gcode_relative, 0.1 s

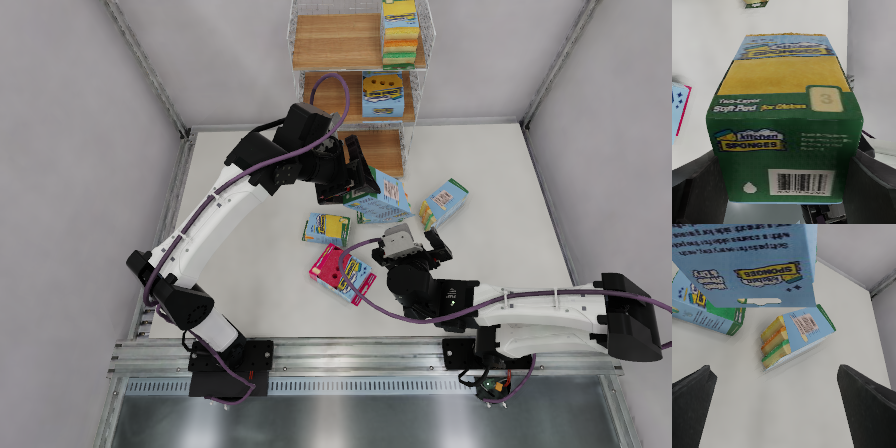R 214 -128 212, 99 2 -13, 8 -87 50, 86. L 257 -11 331, 34 -65 -68, -10 -74 66, 67. Camera -158 15 939, 49 3 -87, 0 -100 -4

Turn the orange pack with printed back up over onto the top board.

T1 G91 G1 X5.7 Y-7.7 Z-2.3 A2.3 B2.2 C-2.3 S86.1
T2 G91 G1 X-1.4 Y3.6 Z10.3 A1.4 B-3.5 C1.2 S27.5
